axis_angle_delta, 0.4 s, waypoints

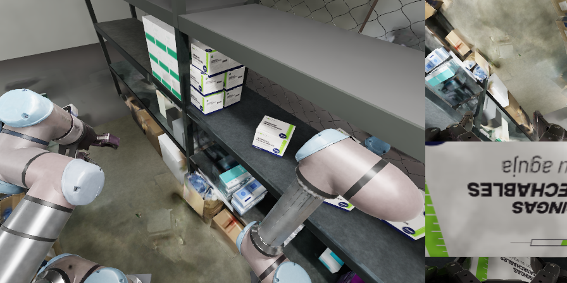R 519 -719 138, 42 -20 -89, 45 90 1, 88. L 371 333 424, 49 -1 -87, -1 100 -2, 87. Camera -96 -9 931, 70 -5 -72, -3 -100 3

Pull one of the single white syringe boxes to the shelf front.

right position: -2.5 1.6 0.0; rotation: -0.62 0.08 0.78 0.7
